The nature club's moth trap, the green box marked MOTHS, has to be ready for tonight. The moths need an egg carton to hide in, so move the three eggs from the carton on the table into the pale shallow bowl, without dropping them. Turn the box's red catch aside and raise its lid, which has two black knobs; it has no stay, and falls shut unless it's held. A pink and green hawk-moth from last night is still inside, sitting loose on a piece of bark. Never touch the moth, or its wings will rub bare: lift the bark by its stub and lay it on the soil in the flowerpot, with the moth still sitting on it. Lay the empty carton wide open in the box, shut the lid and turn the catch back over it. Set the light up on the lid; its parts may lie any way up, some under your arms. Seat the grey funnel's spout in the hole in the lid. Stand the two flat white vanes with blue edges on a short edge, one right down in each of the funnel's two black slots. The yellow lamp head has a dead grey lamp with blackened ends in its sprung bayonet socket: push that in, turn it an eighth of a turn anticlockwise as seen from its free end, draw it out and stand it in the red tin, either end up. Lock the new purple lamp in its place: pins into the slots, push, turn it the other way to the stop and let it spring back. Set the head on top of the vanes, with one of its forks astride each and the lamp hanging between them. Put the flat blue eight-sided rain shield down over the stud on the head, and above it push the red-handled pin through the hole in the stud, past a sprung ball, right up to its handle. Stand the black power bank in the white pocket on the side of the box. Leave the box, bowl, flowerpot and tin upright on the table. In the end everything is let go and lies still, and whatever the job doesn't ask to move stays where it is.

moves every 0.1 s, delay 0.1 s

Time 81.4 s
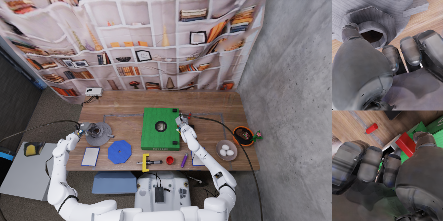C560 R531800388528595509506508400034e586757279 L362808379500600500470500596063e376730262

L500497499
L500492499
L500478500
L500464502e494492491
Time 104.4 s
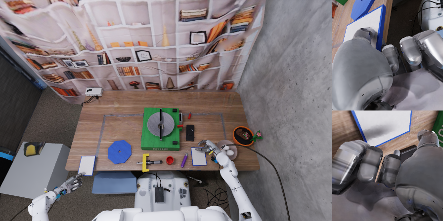C560 R563812348432573497454454424048e608751227 L358817303590497543502600501006e376728216

L508492495505504507497
L515484490510509515497
L525474491515513522497
L531469495519514527497
L538465505523514526497
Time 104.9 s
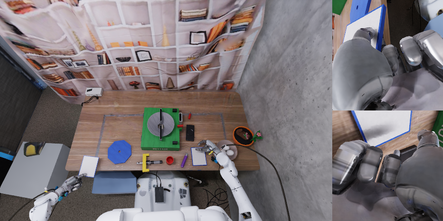C560 R563812348432573497454454424048e608751227 L366809301593520530473594522006e378722203

L540466513525514525497
L543468523526514524497
L544469529527514522497
L545471533526514520497
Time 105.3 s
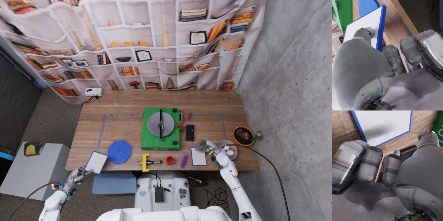C560 R563812348432573497454454424048e608751227 L381797309586546524450564559006e383721192

L543474535525513518497
L543475538525513517497
L542477539525514517497
L542478541524515516497
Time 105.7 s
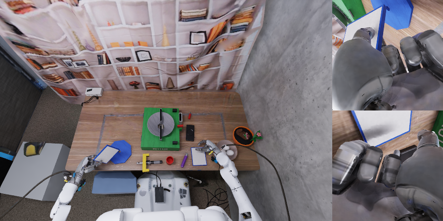C560 R563812348432573497454454424048e608751227 L397788324575561526451524584006e384728196

L539478542523514515497
L538479542522514515497
L539479542521514516497
L539479543521515516497
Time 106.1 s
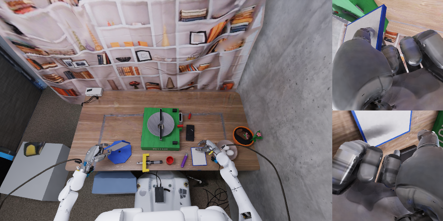C560 R563812348432573497454454424048e608751227 L412781341564570532469486594006e382737211

L540479543521515516497
L539480544521515516497
L540479543521515516497
L540478544520515517497
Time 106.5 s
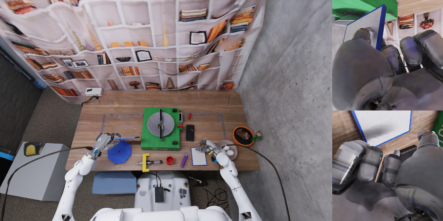C560 R563812348432573497454454424048e608751227 L427774358553575540497455589006e381743232

L541478543520515517497
L541477543521515518497
L542477543520515518497
L543476542520516518497
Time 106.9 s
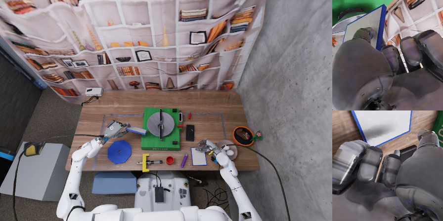C560 R563812348432573497454454424048e608751227 L444768376539576551535436568006e384743258

L544475541521516519497
L545475540521515520497
L546475539521515520497
L547476536521515522497
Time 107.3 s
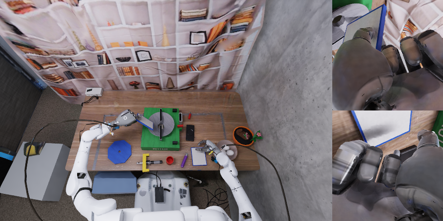C560 R563812348432573497454454424048e608751227 L459762391529571564563436543006e390738279

L548477535521515523497
L550477533522515523497
L550478532523515524497
L541486524519512520497
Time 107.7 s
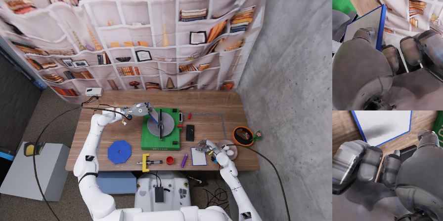C560 R563812348432573497454454424048e608751227 L477755405520559578589456510006e399728297

L532493517514509515497
L515505509507504508497
L506510502502502503497
L499509501
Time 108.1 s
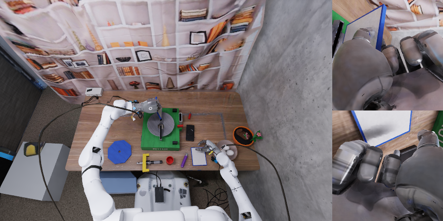C560 R563812348432573497454454424048e608751227 L485755410520551584595468498006e405722304

L500505500
hold
hold
L501502501500499499497
L502506501
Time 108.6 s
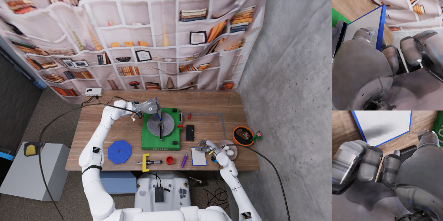C560 R563812348432573497454454424048e608751227 L485756410519552584595468498006e405722304

L502508500
L501507500
L498505500
L496504500
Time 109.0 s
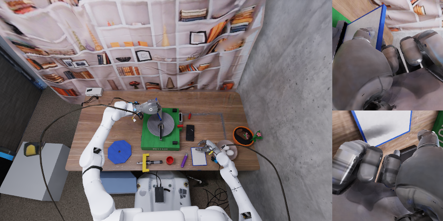C560 R563812348432573497454454424048e608751227 L485759410519552583594467499006e405723303

L494502501
L494503501
L499502501500500503497
L504502502500500505497
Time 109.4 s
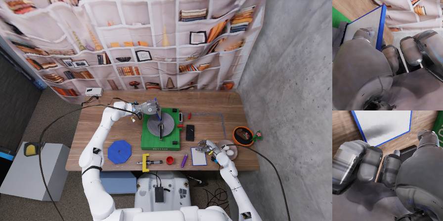C560 R563812348432573497454454424048e608751227 L484759410518552583595468499006e405723304

L507500502501500506497
L507500501501500506497
L507500500501500506497
L508500501501500506497
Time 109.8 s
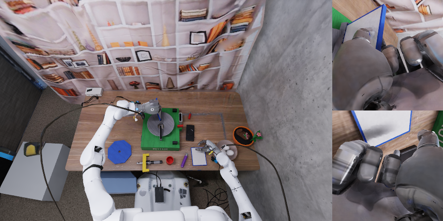C560 R563812348432573497454454424048e608751227 L486760411514553584597476499006e407721306

L508500501501500506497
L508500501500500506497
L507500501500500506497
L507499501501500506497
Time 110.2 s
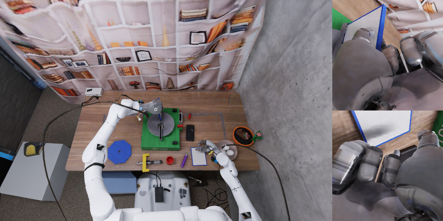C560 R563812348432573497454454424048e608751227 L490760411509554584599485499006e410719308

L506500500502500506497
L505501499504500505497
L504502497505500504497
L503503495506500503497
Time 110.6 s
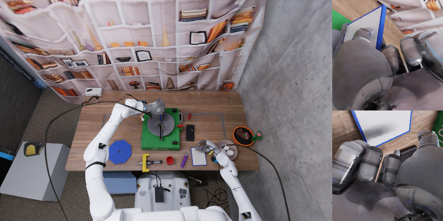C560 R563812348432573497454454424048e608751227 L492760411506551586600491499006e411719308

L502503495506500502497
L502503495506500502497
L502504495505500502497
L502506495503500501497
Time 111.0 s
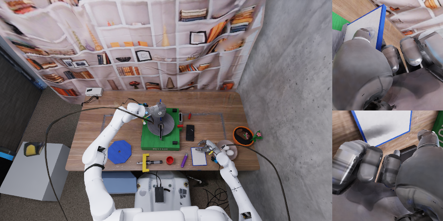C560 R563812348432573497454454424048e608751227 L493762408504544590600495498006e408722306

L500508497
L499509499
L500508500
L500508500
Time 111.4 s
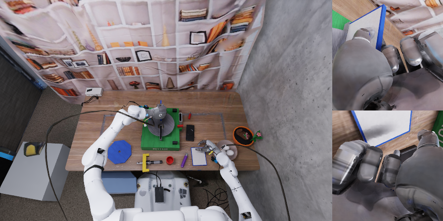C560 R563812348432573497454454424048e608751227 L493765408504543590600495498006e408724304

L499505500
L499503500
hold
hold
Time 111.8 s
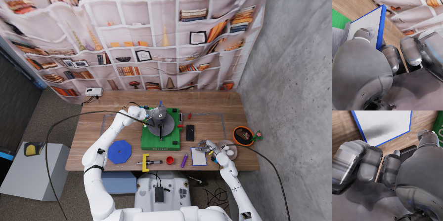C560 R563812348432573497454454424048e608751227 L493766408504543590600495498006e408725304

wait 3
L499501500500500500533
L499501500500500500533
L500501500500500501518
hold
hold
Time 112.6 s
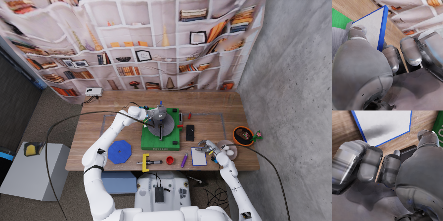C560 R563812348432573497454454424048e608751227 L493767408504543590600495498033e407725304

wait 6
R499507499
R498514499
R497517498
R498516499
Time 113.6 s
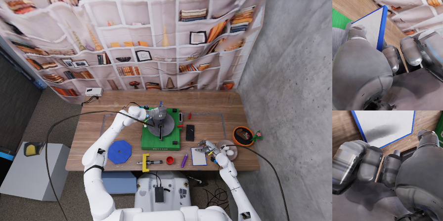C560 R563816348432573497454454424048e607752227 L493766408503543590600495498033e408725304

R499512498
R500509496
R500505491
R500503487
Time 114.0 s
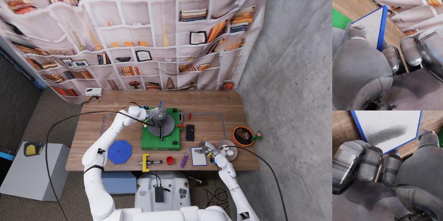C560 R563819346432573497454454424048e607752226 L493766408503543590600495498033e408725304

R500501480
R500501474
R500503470
R501503470
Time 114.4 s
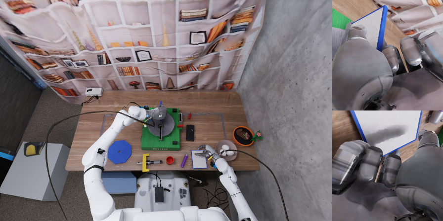C560 R563819338432573498454455424048e607750218 L493766408503543590600495498033e408725304

R501503471
R501504472
R501504478
R501504483
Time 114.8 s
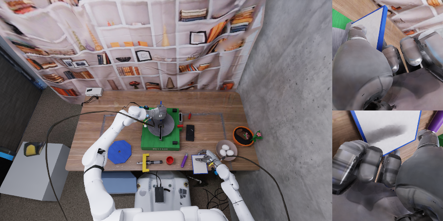C560 R563818330432573498454455423048e606747211 L493766408503543590600495498033e408725304

R501504490
R500504494
R500504496
R500504496
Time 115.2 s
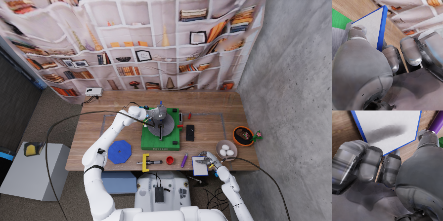C560 R563819328432573498454455424048e606746209 L493766408503543590600495498033e407724304

R500504496
R500504496
R500504496
R500504496
R500504496
R500503497
R500503497
R500504497
R500504497
R500497501 L500491497
R500490506 L499481494
R499475508501498506500 L499471492498500496500
R497460511505497512500 L498468492495499494500
R503456506508497517500 L495474494489496489500
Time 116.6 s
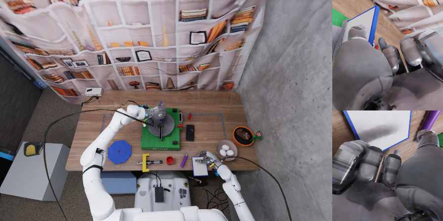C560 R561811329425566496461450423048e605747208 L493757404505547588600491499033e406723304

R505457498509498521500 L493479496484494483500
R517472484508502522496 L489486497482492481500
R525483473508505523500 L488490497481492481500
R530500465504509520500 L488493496482492481500
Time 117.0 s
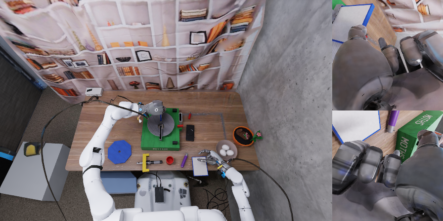C560 R564797323407537501479449417046e599748201 L491750401513565575593466513033e405723304

R532510463501511516500 L488494497483492480500
R530516463498511514495 L488497496483492480505
R529520464496512513495 L486499496483491480505
R527523465494512513500 L486500496483491480500
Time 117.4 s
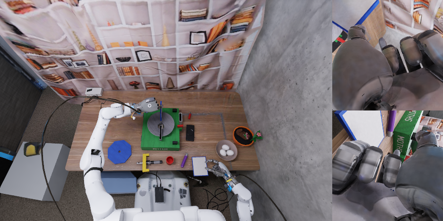C560 R575803308402515515479442422041e590750191 L487746399527575561577446533037e404728300

R525525465492513513500 L486502497484490480500
R522527468489514513500 L487503497484490480500
R519530470485515514500 L487504496483490480500
R512527478482514515500 L487505496483489481500
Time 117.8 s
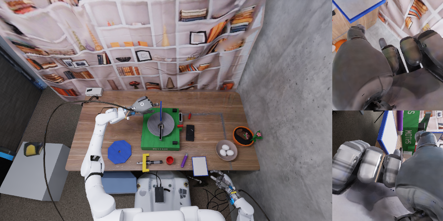C560 R584814295406500533478425437041e585748185 L483745397543576548553436555037e403738293

R505524485481513515500 L489506496484489481500
R495517495480511514500 L491506495484489481505
R489514501479509514500e506487493 L491506495483489481505
R481507510479507514500 L491506495483490481500
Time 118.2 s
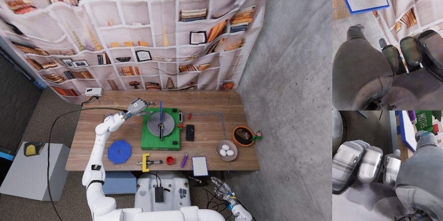C560 R584823292414493551488406467041e584745181 L479746396558572539524439576041e404749283

R476505516479506513500 L492506496483489481500
R477500518483505511500 L493506496483489481500
R482497518486504509500 L494505495483490481500e505521468
R492496513493502504500 L494505496483489482500e506519470
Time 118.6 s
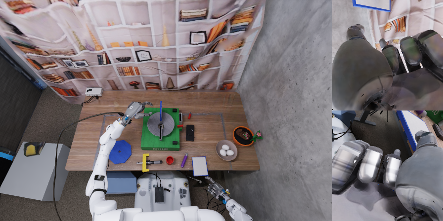C560 R575826296420495560504400497041e585744182 L476747395572561533496456590041e407759271

R500496508 L496505496482489482500
R503498504 L498504495482490482500
R502498503 L497503497482490482500
R502498503 L497502498482491482500
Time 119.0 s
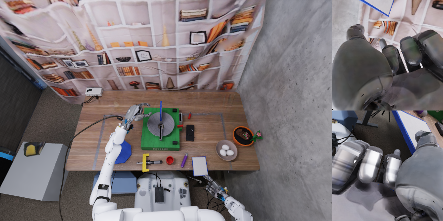C560 R574825297420496560504400498041e585746183 L474748395581549531473484595041e413766261

R502498503 L498501497482491482500
R502498503 L499501498482491482500
R502498503 L500500499482491482500
R502498503 L500499500484492485500
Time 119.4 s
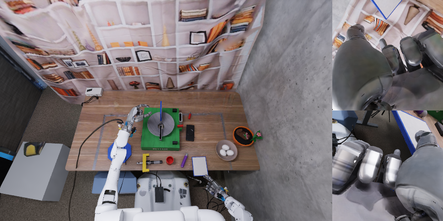C560 R574825297420496560504400498041e585746183 L473749395589534532461518590041e422771256

R502499502 L500498499487494487500
L500498499493497493500
L500499500498499498500
hold
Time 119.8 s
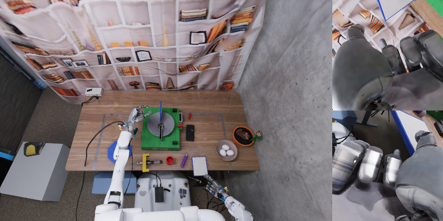C560 R574825297421496561503400498041e585746183 L473749394590528533459532585041e428772255

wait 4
R492499506
R484498511
R481496511
R484497509
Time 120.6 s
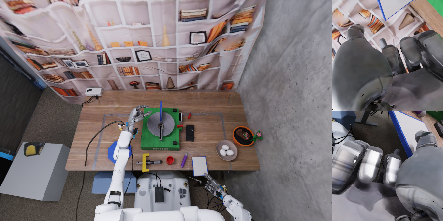C560 R571824301421496561503400497041e584748184 L473749395590527533459532585041e428772255

R488499508
R488499508
R492499504
R495499501
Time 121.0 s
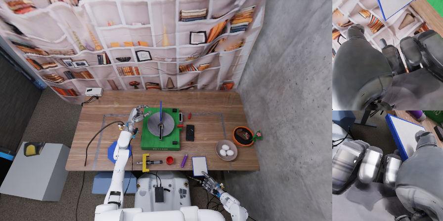C560 R567824303421496561503400497041e583749185 L473749395590527533459532585041e428772255

R497500500500500501461
R497500500500500501461
R498500499500500501495
hold
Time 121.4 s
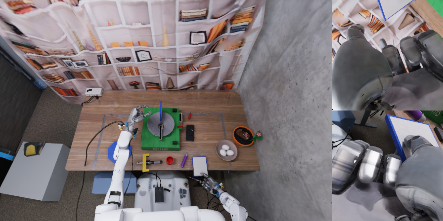C560 R567824303421496561503400497006e583750185 L473749395590527533459532585041e428772255

hold
hold
R498497500
R498493500
R500483500
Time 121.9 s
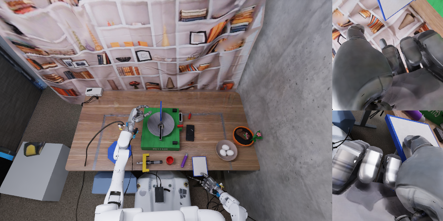C560 R566823303421495561504400497006e583749185 L473749395590527533459532585041e428772255

R501475500
R501483500
R501494499
hold
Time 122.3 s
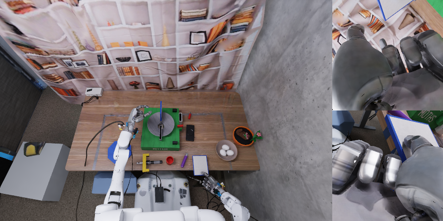C560 R566817303421495561504400497006e583747183 L473749395590527533459532585041e428772255

hold
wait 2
R499485501506496492497
R498471503512491485497
R492455507518487480497
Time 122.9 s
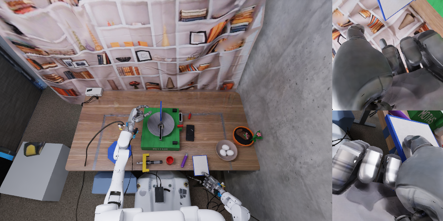C560 R567811304417499556494401489006e583744181 L473749395590527533459532585041e428772255

R489449510521484477497
R482447515523484476497
R479450519524484476497
R472453523524484477497
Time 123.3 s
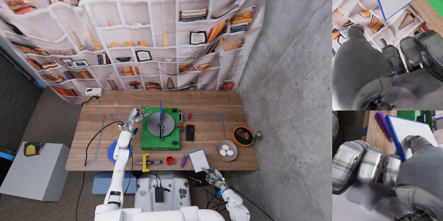C560 R562792310409515538467418453006e587738178 L473749395590527533459532585041e428772255

R469457526525484477497
R466460530526484478497
R465461533525485479497
R464464536525484480497
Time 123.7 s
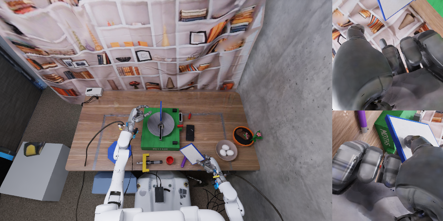C560 R550776321410535527459455421006e593739184 L473749395590527533459532585041e428772255

R463465537526483480497
R464470539526484480497
R463472540526484480497
R463475540526483479497
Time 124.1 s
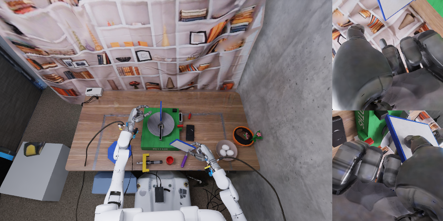C560 R535764336418552523473500404006e602746203 L473749395590527533459532585041e428772255

R464476540526482479497
R465479540526482479497
R466480539525482479497
R468483537525482478497
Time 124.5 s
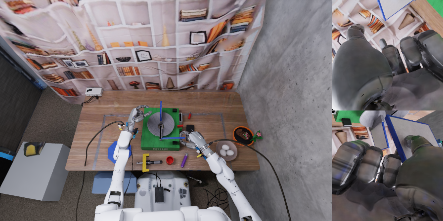C560 R521756350430567525505540408006e609748231 L473749395590527533459532585041e428772255

R469484537525482478497
R472487534524482478497
R474488532524482477497
R477490529524482476497
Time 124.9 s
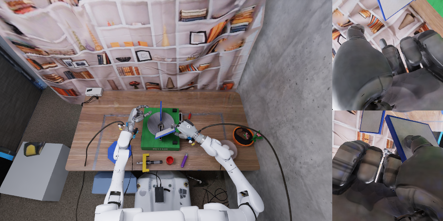C560 R509753363446576535543561434006e609745259 L473749395590527533459532585041e428772255

R479490526523483477497
R483491521523483477497
R485492517523483476497
R490494512523484476497
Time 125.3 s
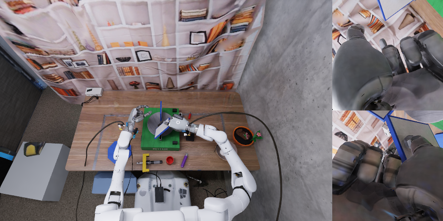C560 R502752371462577551577557470006e604739279 L473749395590527533459532585041e428772255

R493496507523484476497
R495501503518487480497
R495504500514490486497
R497508499507495493497
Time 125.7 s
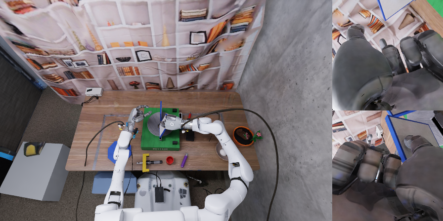C560 R501753373473570567593536499006e601733288 L473749395590527533459532585041e428772255

R498511498
R499507499
R499504498
hold
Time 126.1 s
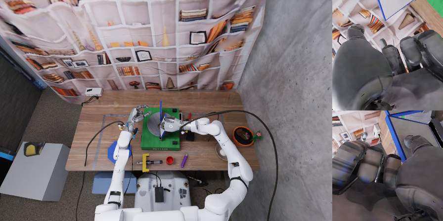C560 R500756373473569567594535501006e600734289 L473749395590527533459532585041e428772255

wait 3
R498503500
R497506500500502500497
R497508499
R497508498
